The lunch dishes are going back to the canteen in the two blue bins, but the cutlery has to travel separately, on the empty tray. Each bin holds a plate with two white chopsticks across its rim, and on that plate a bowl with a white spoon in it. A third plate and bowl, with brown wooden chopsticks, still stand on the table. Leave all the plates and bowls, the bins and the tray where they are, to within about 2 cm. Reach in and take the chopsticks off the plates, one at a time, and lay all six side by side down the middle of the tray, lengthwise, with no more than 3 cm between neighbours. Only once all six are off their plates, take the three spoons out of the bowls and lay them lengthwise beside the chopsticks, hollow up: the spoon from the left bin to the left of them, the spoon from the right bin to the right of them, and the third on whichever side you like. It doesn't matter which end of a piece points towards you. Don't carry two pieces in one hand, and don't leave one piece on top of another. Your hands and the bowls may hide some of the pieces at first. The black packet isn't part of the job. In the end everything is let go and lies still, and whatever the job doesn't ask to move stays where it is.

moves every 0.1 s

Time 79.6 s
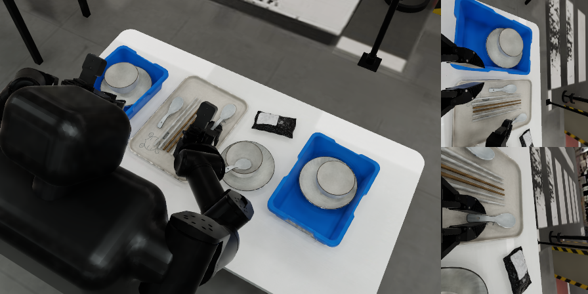C559 R500811461532563571587511451016e501736344 L427771456535577554584500445029e342733379

R501500500500501500515
R500500500500501500512
R499499501501500500505
hold
hold
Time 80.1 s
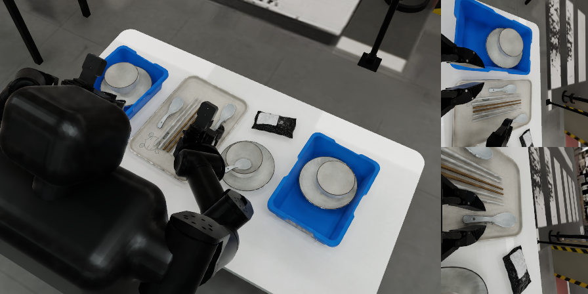C559 R500811461533562571586511450029e502736343 L427771456535577554584500445029e342733379

hold
R500493499
R501485499
R502475489497501503500
R503468479494502505500
R505464471493503507500
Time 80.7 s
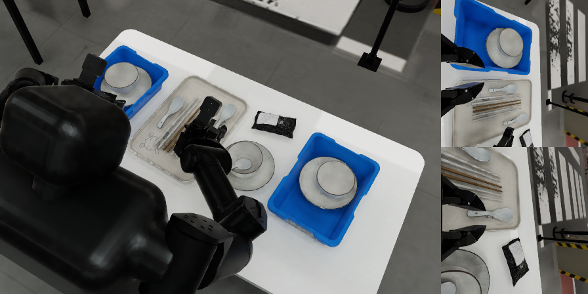C559 R502801454532569565584511447029e511736338 L427771456535577554584500445029e342733379

R503465464491504510500
R504467462490504510500e530496480
R504467463491504509500e526495483
R505468464491504508500
R505469463490504509500
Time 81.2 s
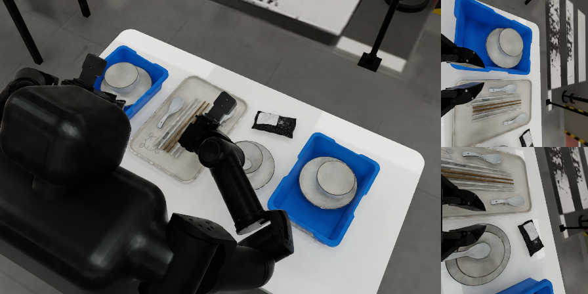C559 R504786433524585547577513437029e524734328 L427771456535577554584500445029e342733379

R505475465491503508500
R506480469493503507500
R502490483496502504500
R502495484497502503500
R501498476495502505500e514494489
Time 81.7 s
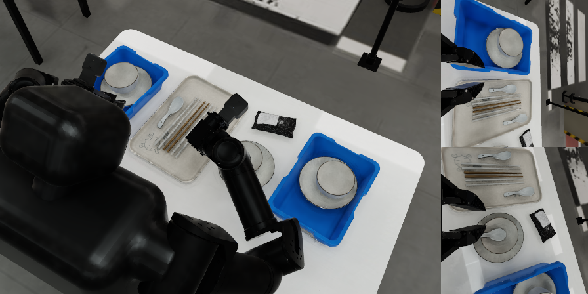C559 R505779420516592536572514432029e528734322 L427771456535577554584500445029e342733379

R504499484496502503500e515491492
R504500487497501502500
R500501484497501503500
R503502483496502502500
R501501489497501502500e514489496
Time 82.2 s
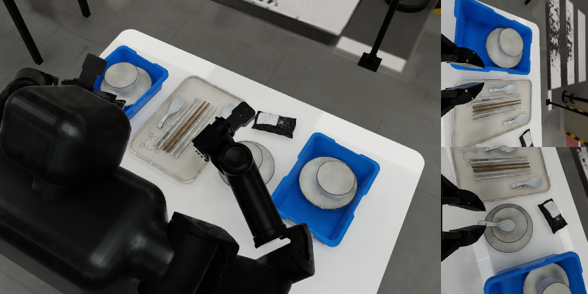C559 R507780412513595529570512429029e533731317 L427771456535577554584500445029e342733379

R502504494e516487498
R502505496499500500500
R499506495
R501506496499500501500
R501508495e510490500
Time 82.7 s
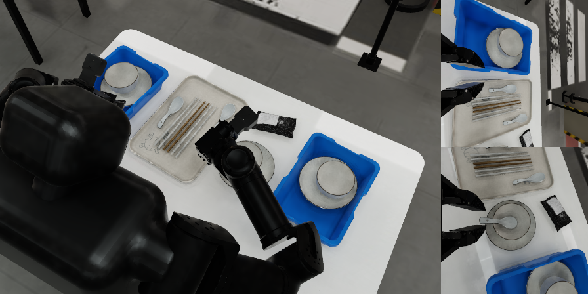C559 R508783410511595528569512429029e537728317 L427771456535577554584500445029e342733379

R500508495499500502500e512488501
R501504497
hold
hold
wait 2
R501505503
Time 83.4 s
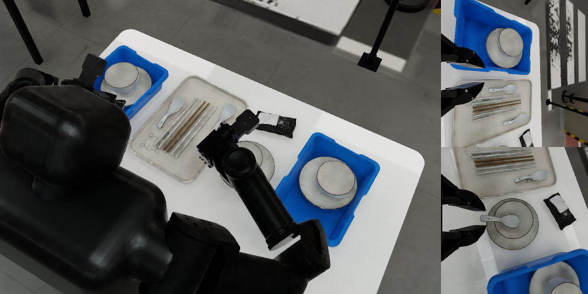C559 R508785409510596527569513429029e540725317 L427771456535577554584500445029e342733379

R503510505
R503515505499501499500
R502516505
R500514504e502495506
R502508502e506492505
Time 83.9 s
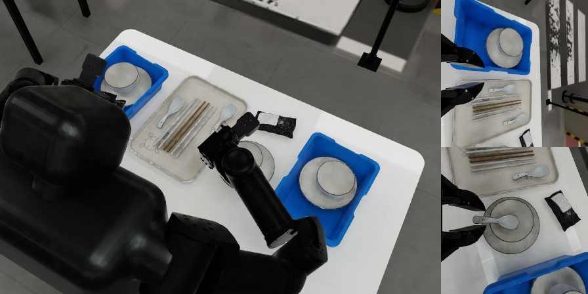C559 R509791411510596526568512428029e539725319 L427771456535577554584500445029e342733379

R502506501
R501507501
R501508501
R500508502
R499508501
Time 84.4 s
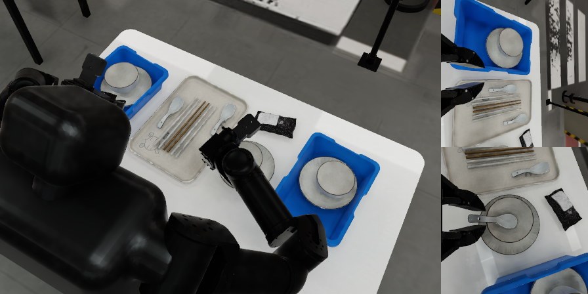C559 R509794412511596526568512428029e540725320 L427771456535577554584500445029e342733379

R499508501e502497503
R500506500e504495503
R502502500
hold
hold
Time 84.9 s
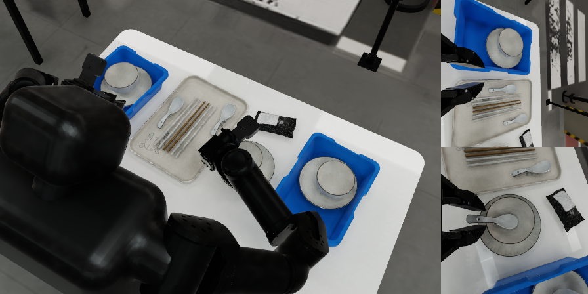C559 R509796412511596526569512428029e540724321 L427771456535577554584500445029e342733379

hold
R500501500500500500471
R500500500500500500471
R500500500500500500480
R500500500500500500485
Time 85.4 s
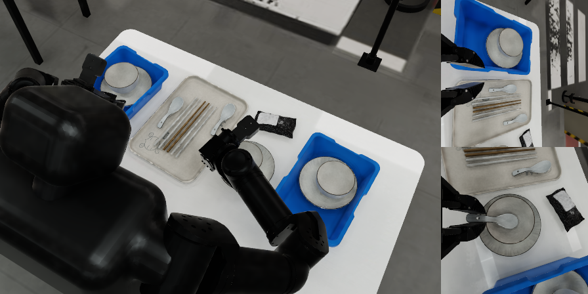C559 R509796412511596526569512428016e540724321 L427771456535577554584500445029e342733379

R500500500500500500485
R500500500500500500485
R500492500
R500484500
R494471505503499498490
R488462508505498496490
R479468512507496494490
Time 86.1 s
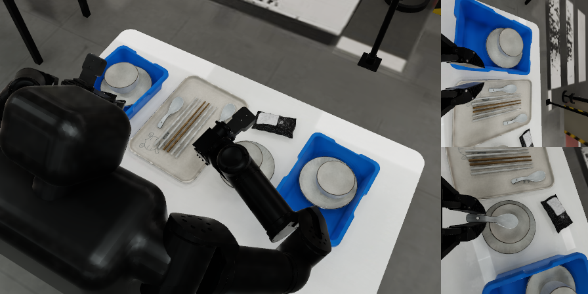C559 R507785414515594530570511429016e541723322 L427771456535577554584500445029e342733379

R474477516509495492490
R470490513508494492490e491502517
R471497512507494493490e490502517
R473501513507495493490
R473504513507496493490
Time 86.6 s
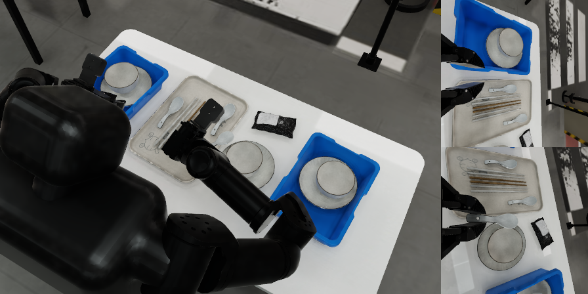C559 R493781422525586545577510438016e535725330 L427771456535577554584500445029e342733379

R477512510506496493490
R480518507506495492490
R484523506507495492490
R484527505506496493490
R487529503506496493490
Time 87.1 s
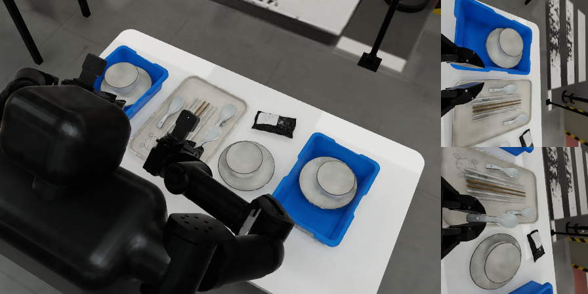C559 R485790426532575558583507445016e526731333 L427771456535577554584500445029e342733379

R487527504506496493490
R489528503505496493490
R488528504506496493490
R494518500503498496490
R496517498501499498490
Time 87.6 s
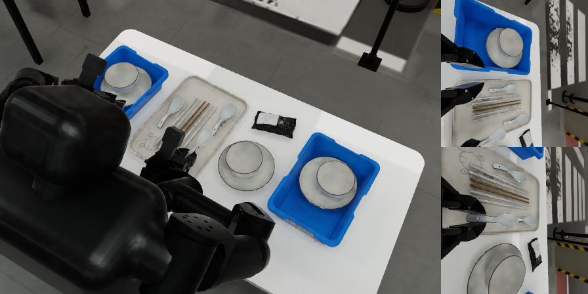C559 R480802428536566566587503450016e517736332 L427771456535577554584500445029e342733379

R497516502502499498490
R495519500501499498490
R497511500e490507495
R499508500e492506494
R500509500
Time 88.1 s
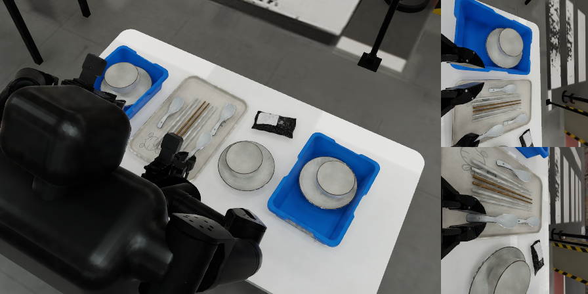C559 R479808429537564568587502451016e513738331 L427771456535577554584500445029e342733379

R499509500
R499508500
R499507500
R499507500
R499507500
